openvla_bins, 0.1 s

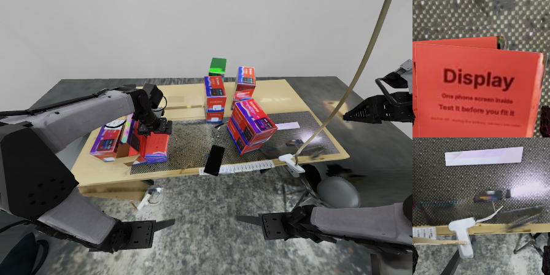R 472 -63 347, -6 9 99, 100 -3 6, 94. L -227 -22 562, -8 37 93, 100 -2 9, 93. Camera 546, 2 -54 -84

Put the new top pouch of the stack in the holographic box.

128 128 128 128 128 128 255 128 128 127 128 128 128 255
